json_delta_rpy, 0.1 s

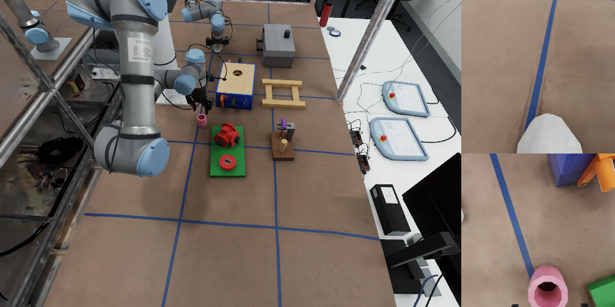R 224 -266 99, 0 0 -100, 95 -30 0, 63. L 240 417 39, -9 56 -82, 99 16 0, 88. Camera 421 -1147 986, -3 58 -82, 100 6 1

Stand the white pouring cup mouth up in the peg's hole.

{"left": {"grip": 0.95}}
